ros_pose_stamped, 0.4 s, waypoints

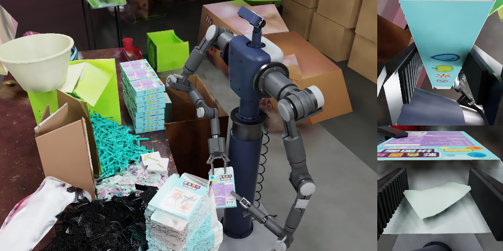R 195 98 -25, 19 72 -67, 89 -41 -20, 57. L 166 219 -74, 45 -86 23, 37 42 83, 35. Camera 869 1473 1329, -28 -78 -56, -94 34 0
right_pose: {position: {x: 0.1950, y: 0.0984, z: -0.0246}, orientation: {x: -0.790, y: -0.457, z: -0.287, w: 0.290}}
right_gripper: {position: 0.0570}
left_pose: {position: {x: 0.1663, y: 0.2188, z: -0.0735}, orientation: {x: 0.538, y: 0.309, z: -0.027, w: 0.784}}
left_gripper: {position: 0.0346}

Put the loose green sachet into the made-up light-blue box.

right_pose: {position: {x: 0.1976, y: 0.1066, z: -0.0301}, orientation: {x: -0.790, y: -0.458, z: -0.289, w: 0.289}}
right_gripper: {position: 0.0705}
left_pose: {position: {x: 0.1683, y: 0.2203, z: -0.0737}, orientation: {x: 0.536, y: 0.310, z: -0.026, w: 0.785}}
left_gripper: {position: 0.0318}
